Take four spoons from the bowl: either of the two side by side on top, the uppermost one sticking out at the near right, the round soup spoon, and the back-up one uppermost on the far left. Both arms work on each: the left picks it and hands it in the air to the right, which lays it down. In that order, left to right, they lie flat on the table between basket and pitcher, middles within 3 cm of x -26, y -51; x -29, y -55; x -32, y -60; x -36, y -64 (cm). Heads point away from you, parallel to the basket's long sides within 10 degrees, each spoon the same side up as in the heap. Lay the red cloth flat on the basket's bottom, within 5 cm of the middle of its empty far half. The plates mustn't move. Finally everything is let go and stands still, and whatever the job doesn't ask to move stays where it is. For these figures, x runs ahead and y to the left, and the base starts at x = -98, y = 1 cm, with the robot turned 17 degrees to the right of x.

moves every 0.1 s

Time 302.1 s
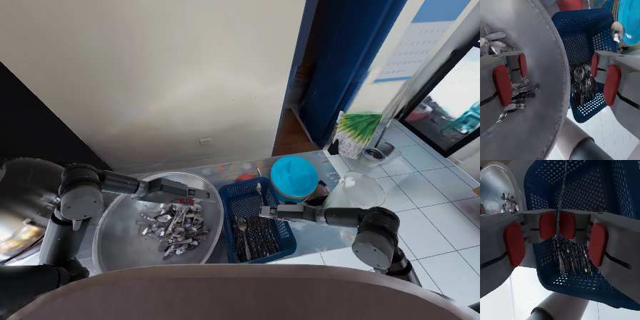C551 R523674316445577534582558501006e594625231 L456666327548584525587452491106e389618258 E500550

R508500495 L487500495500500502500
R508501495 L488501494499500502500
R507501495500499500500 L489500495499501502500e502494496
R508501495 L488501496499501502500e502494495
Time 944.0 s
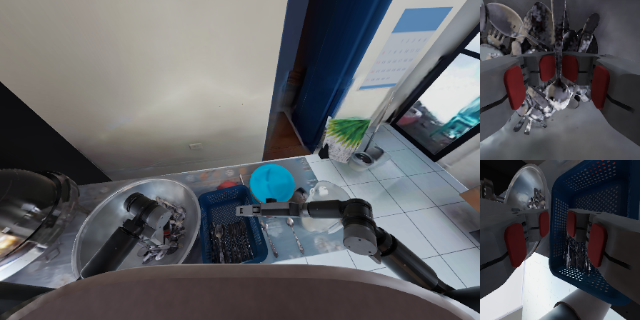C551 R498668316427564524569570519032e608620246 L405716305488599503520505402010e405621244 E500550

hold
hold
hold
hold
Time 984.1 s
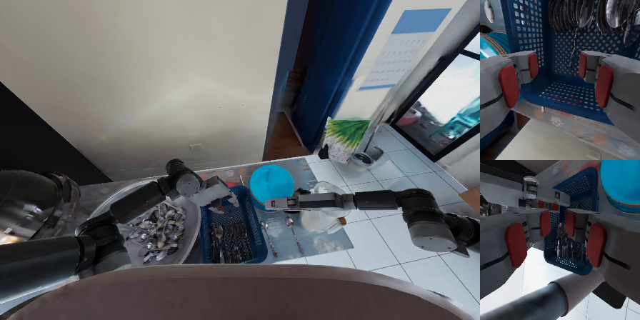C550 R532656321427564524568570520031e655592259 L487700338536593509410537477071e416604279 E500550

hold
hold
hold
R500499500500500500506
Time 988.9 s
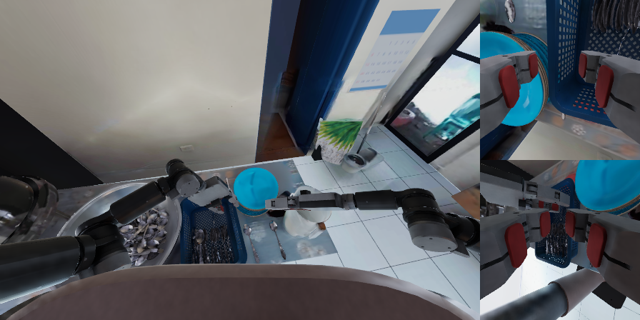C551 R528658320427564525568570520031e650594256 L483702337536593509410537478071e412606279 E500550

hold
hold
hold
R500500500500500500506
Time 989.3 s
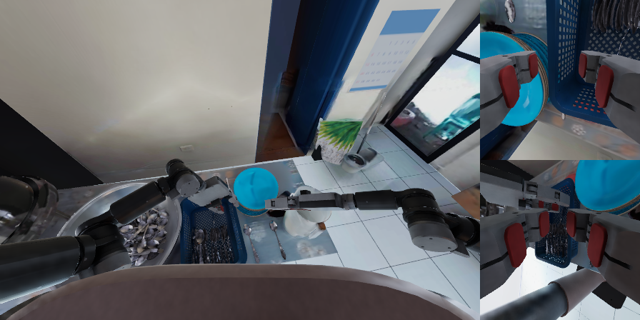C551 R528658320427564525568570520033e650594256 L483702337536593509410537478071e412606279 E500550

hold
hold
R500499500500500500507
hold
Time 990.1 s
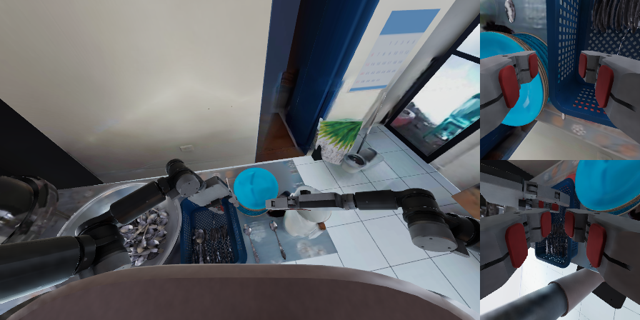C551 R528658320427564525568570520028e650594256 L483702337536593509410537478071e412606279 E500550

hold
hold
hold
hold
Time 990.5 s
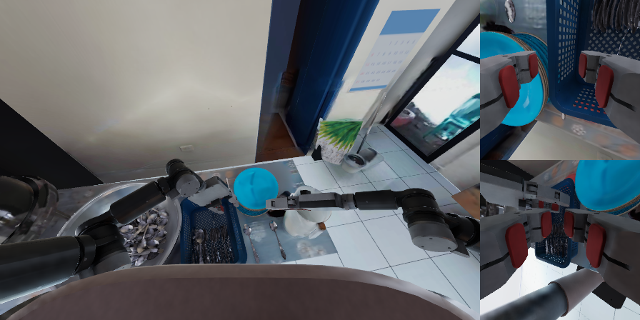C551 R528658320427564525568570520025e650594256 L483702337536593509410537478071e412606279 E500550

R500500500500500500506
hold
hold
R500499500500500500505
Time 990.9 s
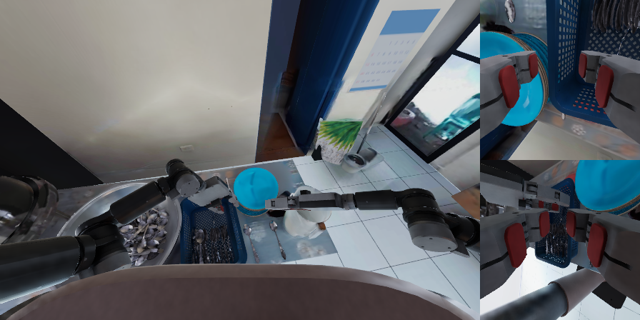C551 R528658320427564525568570520032e650594256 L483702337536593509410537478071e412606279 E500550

hold
hold
hold
hold
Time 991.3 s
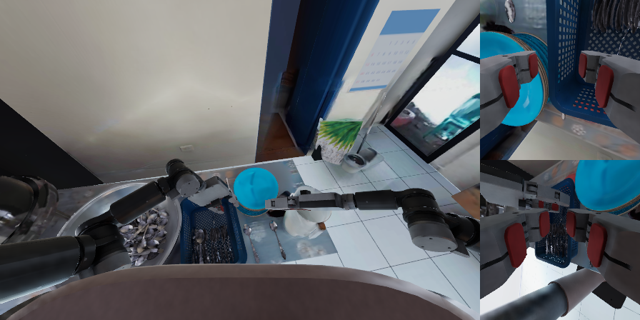C551 R528658320427564525568570520030e650594256 L483702337536593509410537478071e412606279 E500550

hold
hold
R500499500500500500505
hold
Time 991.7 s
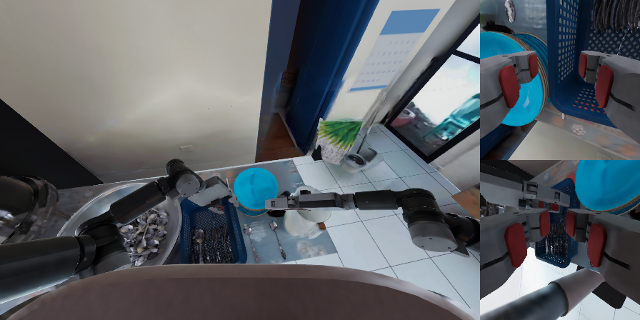C551 R528658320427564525568570520028e650594256 L483702337536593509410537478071e412606279 E500550

hold
R499500500500500500506
R500500500
hold
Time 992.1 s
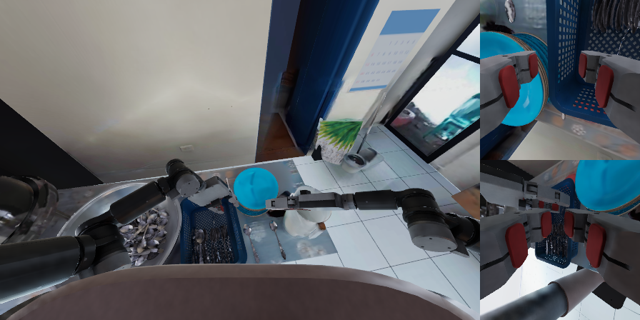C551 R528658320427564525568570520026e650594256 L483702337536593509410537478071e412606279 E500550

hold
L494499498501500503476
L488499496502500505476
L487498495502500506500
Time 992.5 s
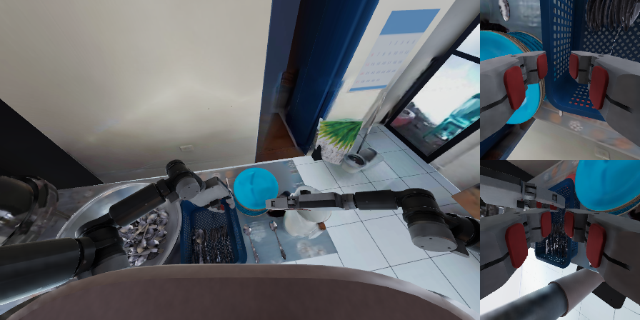C551 R528658320427564525569570520030e650594256 L480701337532594511408533478044e411607278 E500550

R500499500500500500505 L487499495502500506506
L488498496502501506500
L490499496502501505500
R500499500500500500506 L490500497502500505508
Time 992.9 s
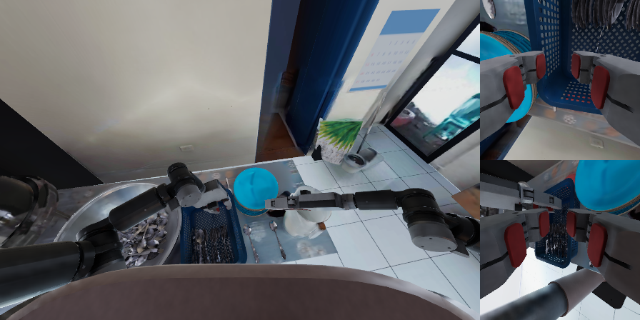C551 R528658320427564525569570520032e650594256 L475701335524596513406526480046e411608276 E500550

R500499500 L488502496502500506500
L488502496502500506500
R500500500500500500505 L487502496502500506508
R500500500 L489501497502500505500
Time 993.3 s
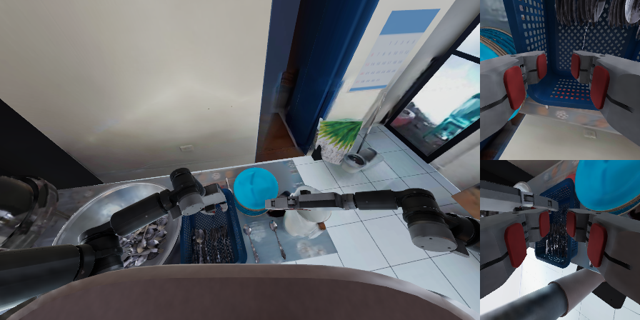C551 R528658320427564525569570520029e650594256 L470702334515598516404518480043e412609275 E500550

L491505497502500504500e507505491
L492509498502500505507e509505489
L493510497501500505500
L491510498501500505500
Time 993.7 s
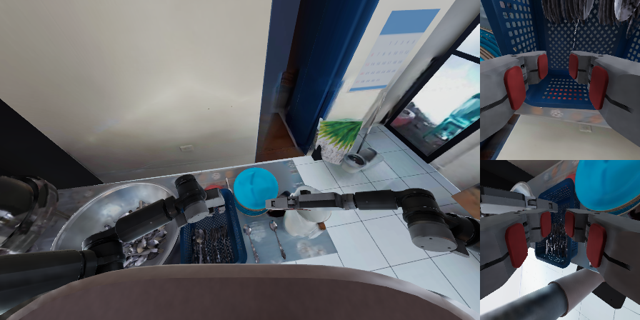C551 R528658320427564525569570520028e650594256 L466705333508598519403512481040e415611272 E500550

L494506498501500503506
R500499500500500500505 L497507499501501502500e506503492
L496510500501500502500e508503492
L497511498501500502505
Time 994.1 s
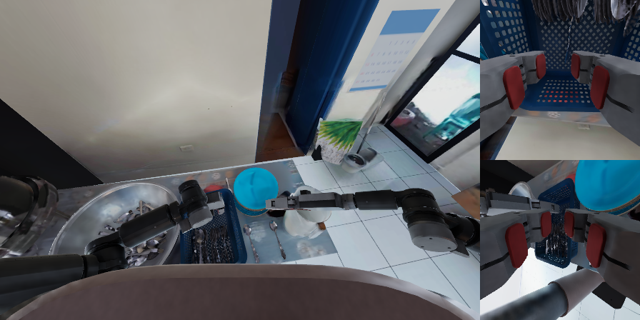C551 R528658320427564525569570520026e650594256 L464709333504598520402508481046e417612269 E500550

R500499500500500500506 L497510499501500503500
L497508500
L497507500500500502500
R500500500500500501506 L497505500501500502506
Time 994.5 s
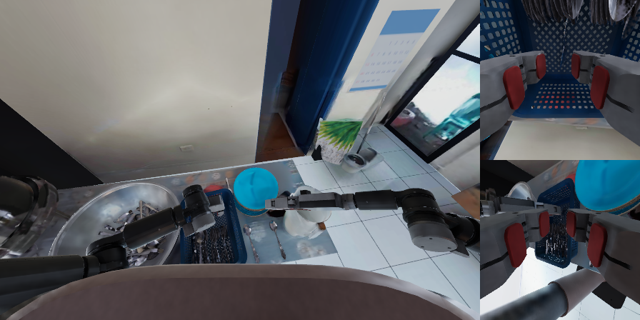C551 R528658320427564525569570520033e650594256 L462713332501598521402505481047e418612269 E500550

L498505500
L498505501500500501500
L498505499e507500495
L498504499501500502500e507501494
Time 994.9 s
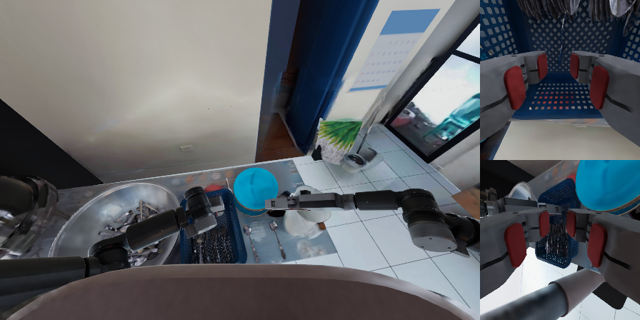C551 R528658320427564525568571520030e650594256 L461715333499597522402503481042e419612268 E500550

L499504499
L499504499500500501507
L499503500
L499502500
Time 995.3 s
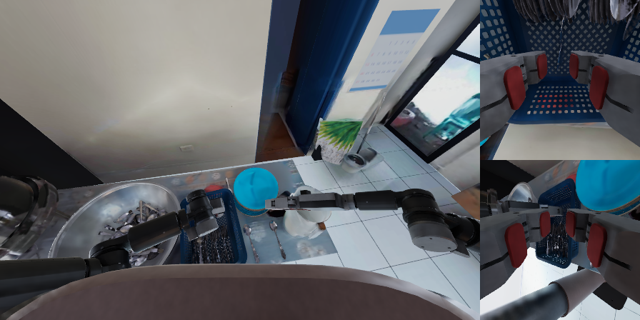C551 R528658320427563525568571520030e650594256 L461717332498597522402502481041e420612267 E500550

L499502500500500501507
R500499500500500500505 L499502500
L499502500
L499502500501500500507
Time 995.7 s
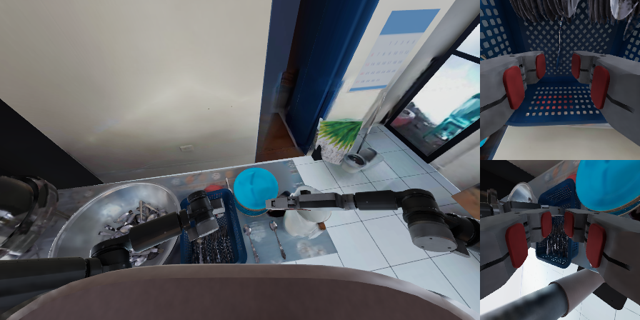C551 R528658320427563525568571520028e650594256 L460718332497597523402501481045e421612267 E500550

R500499500500500500505 Le503501496
L499501500500500501500
L500502499500500501506
L500502500
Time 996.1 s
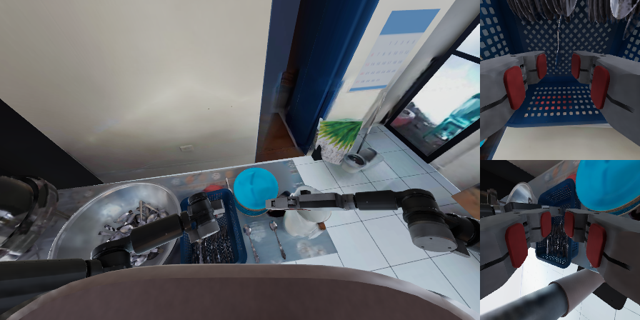C551 R528658320427563525568571520030e650594256 L460719332496597523402500481043e421612267 E500550

R500499500500500500505 L499502500
L499502500500500501506
L499501500
R500500500500500500505 L499501500
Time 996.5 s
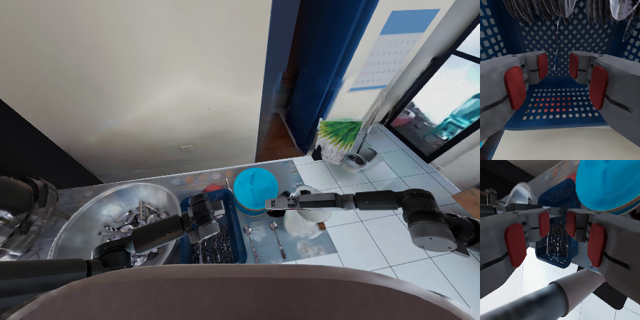C551 R528658320427563525568571520032e650594256 L460721332495597523402499481042e422612267 E500550

L500500500500500500505
hold
R500499500500500500505
hold
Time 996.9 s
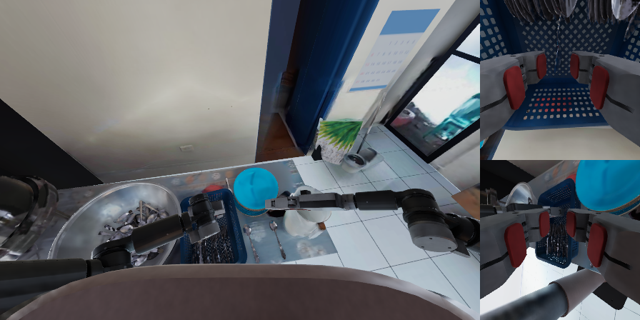C551 R528658320427563525568571520032e650594256 L460721332495597523402500481044e422612267 E500550

hold
hold
hold
L500500500500500500506
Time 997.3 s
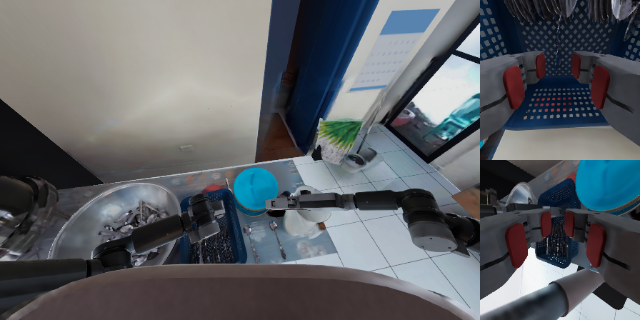C551 R528658320427563525568571520027e650594256 L460721332495597523402500481047e422612267 E500550

hold
hold
L500499500500500500507
hold
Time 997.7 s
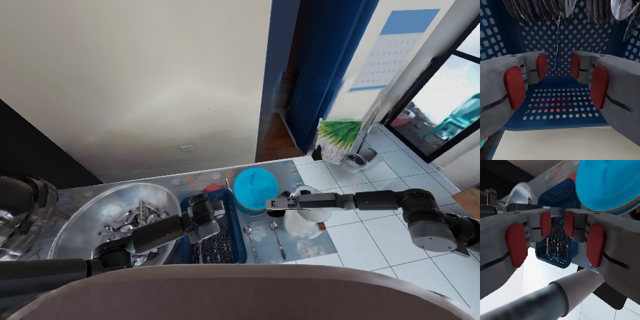C551 R528658320427563525568571520027e650594256 L460721332495597523402499481044e422612267 E500550

R500499500500500500505
L500500500500500500508
hold
R500500500500500500506
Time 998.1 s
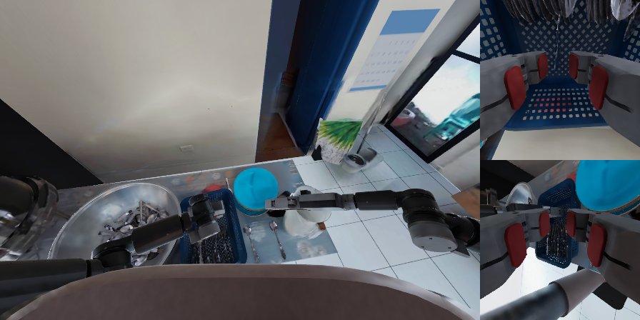C551 R528658320427564525568571520032e650594256 L459721332495597523402499481039e422612267 E500550

L500499500500500500508
hold
hold
L500499500500500500506
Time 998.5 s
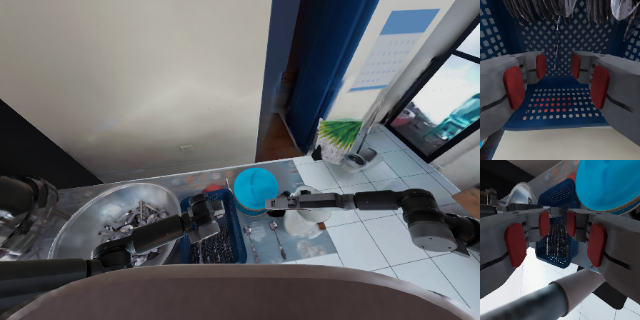C551 R528658320427564525568571520032e650594256 L459721332495597523402499481046e422612267 E500550

hold
hold
hold
hold
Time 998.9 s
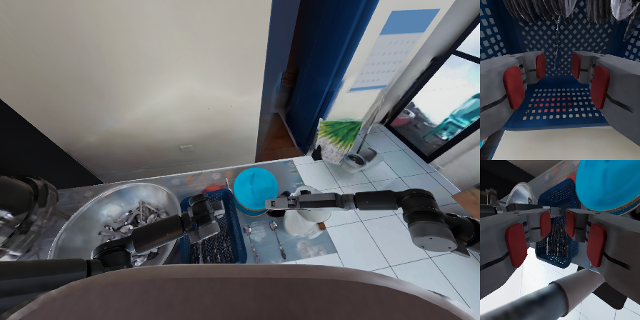C551 R528658320427564525568571520027e650594256 L459721332495597523402499481044e422612267 E500550

hold
R500499500500500500507
L500500500500500500505
hold
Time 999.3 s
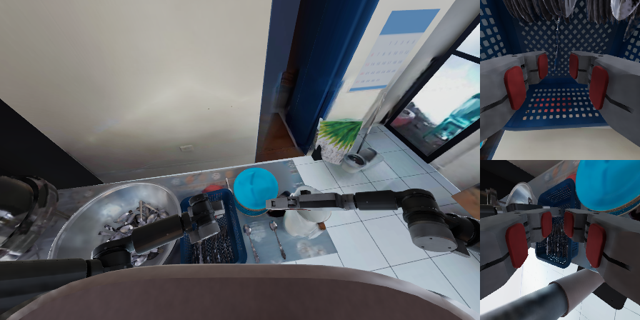C551 R528658320427564525568571520025e650594256 L459721332495597523402499481040e422612267 E500550

R500500500500500500506
hold
hold
R500499500500500500506
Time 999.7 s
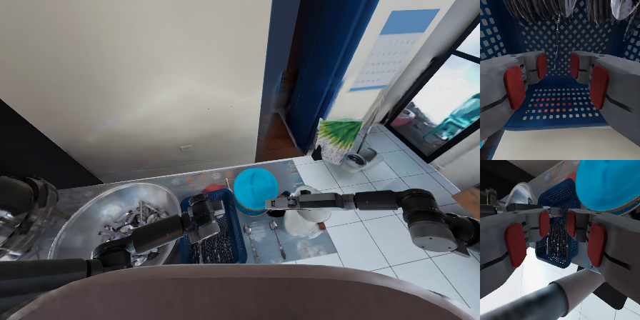C551 R528658320427563525568571520033e650594256 L459721332495597523402499481043e422612267 E500550

L500499500500500500505
hold
hold
L500499500500500500507
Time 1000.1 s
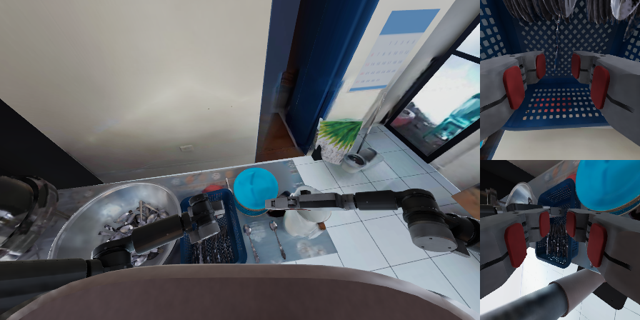C551 R528658320427563525568571520032e650594256 L459721332495597523402499481047e422612267 E500550

hold
hold
R500499500500500500505 L500500500500500500508
hold
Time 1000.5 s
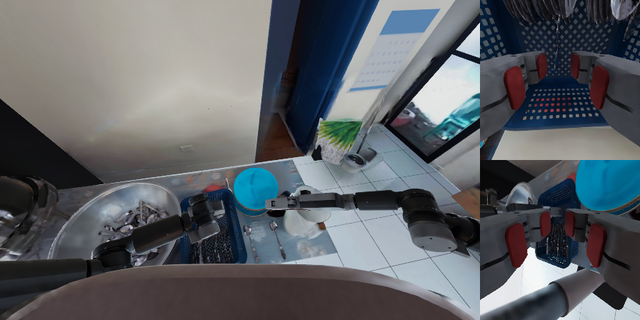C551 R528658320427563525568571520029e650594256 L459721332495597523402499481043e422612267 E500550

hold
R500500500500500500506 L500499500500500500509
hold
hold
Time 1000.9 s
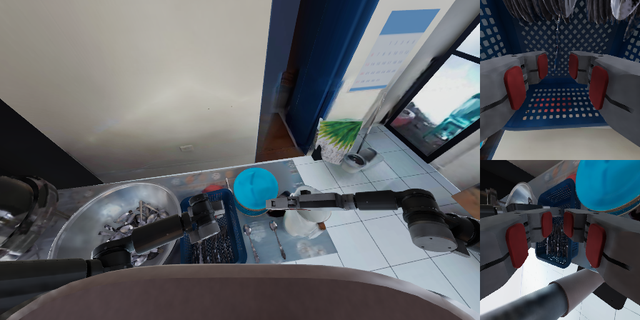C551 R528658320427564525568571520028e650594256 L459721332495597523402499481043e422612267 E500550

R500499500500500500506 L500499501500500500508
hold
hold
R500500500500500500506 L500500499500500500507
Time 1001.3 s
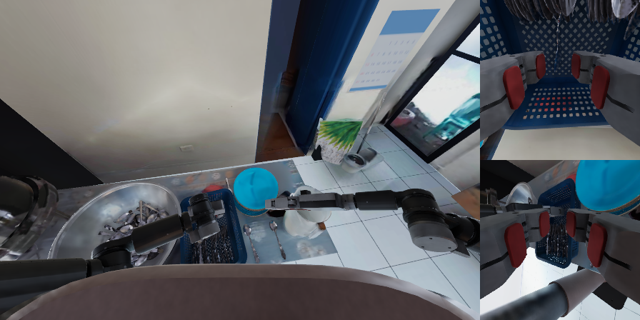C551 R528658320427564525568571520032e650594256 L460720332495597523402499481046e422612267 E500550

hold
hold
R500499500500500500505 L500499500500500500508
hold
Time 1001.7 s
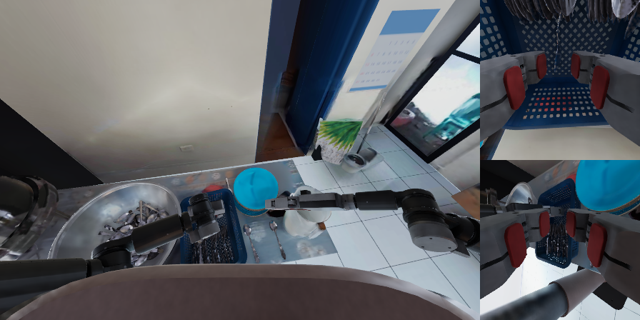C551 R528658320427563525568571520029e650594256 L460720332495597523402499481042e422612267 E500550

hold
L500500500500500500507
hold
hold
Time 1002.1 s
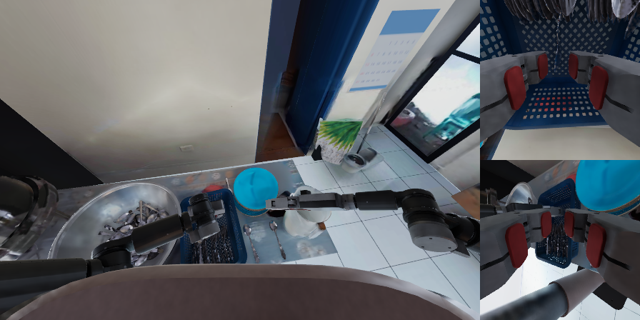C551 R528658320427563525568571520027e650594256 L460720332495597523402499481043e422612267 E500550

L500499500500500500507
R500499500500500500505
hold
L500499500500500500507
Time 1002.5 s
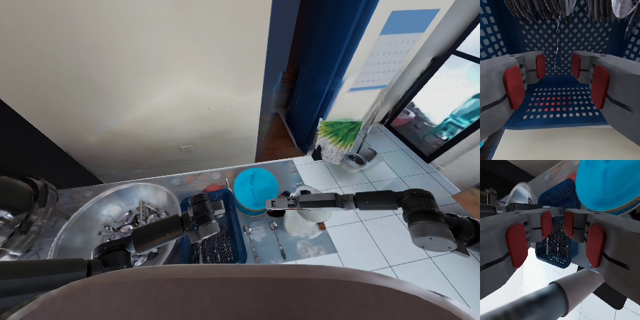C551 R528658320427564525568571520025e650594256 L460720332495597523402499481047e422612267 E500550

R500500500500500500506
L500501501500501500493
hold
L500501501500500500514
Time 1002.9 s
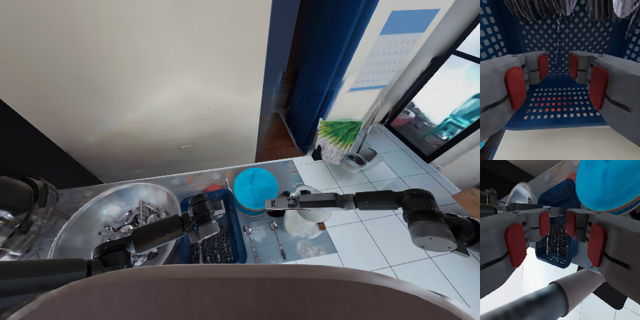C551 R528658320427564525568571520032e650594256 L460721332495597524402500482034e422612267 E500550

L500502501
L500502501500501500508
L500501500
L500501500
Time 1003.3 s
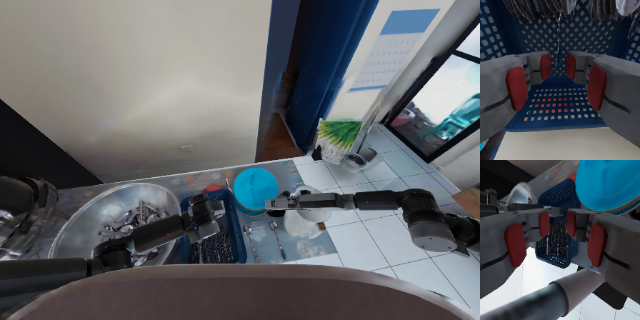C551 R528658320427564525568571520030e650594256 L460722333495597524402500482034e422612267 E500550

L500502501499500500506
L500502501
R500499500500500499505 L500501501
L500501500500501500507
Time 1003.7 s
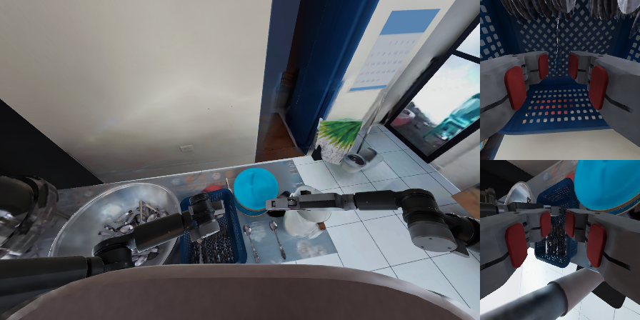C551 R528659320427564524569570519028e650594256 L460723333495597523402499483039e422611268 E500550

L500501501
R500500500500500500505 L500502501
L500501501500501500506
hold
